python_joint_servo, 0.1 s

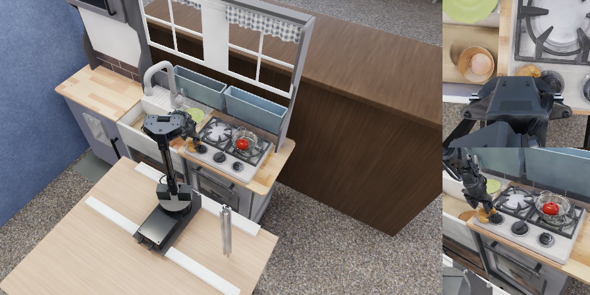R joints 28 2 40 -6 35 28, 248 121 32, 20 3 -98, 8 -100 -1, 43. Camera -341 -388 958, 52 33 -79, 53 -85 0
arm.servo_j([0.494, 0.027, 0.696, -0.108, 0.612, 0.490])
arm.gripper.move(0.043)

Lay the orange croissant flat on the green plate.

arm.servo_j([0.484, 0.078, 0.709, -0.113, 0.585, 0.495])
arm.gripper.move(0.000)
